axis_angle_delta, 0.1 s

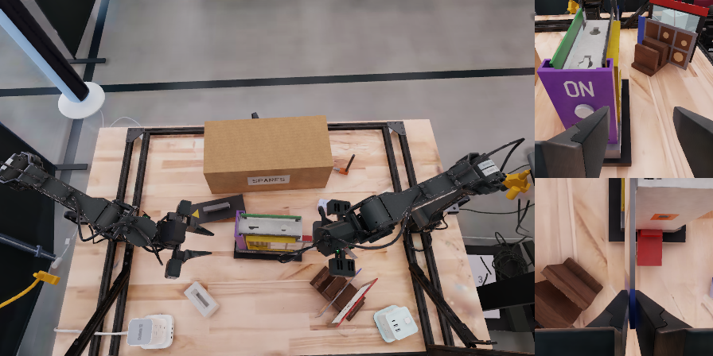R -88 -155 157, 3 28 -96, 100 -7 1, 3. L -88 158 198, -8 -91 -42, -100 9 1, 43. Camera -291 9 1034, 41 -1 -91, -3 -100 -1

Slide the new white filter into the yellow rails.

right position: 0.1 1.2 0.1; rotation: -0.04 -0.67 -0.74 0.7; gripper: 0.0
left rotation: 0.87 0.48 0.10 0.1; gripper: 4.4
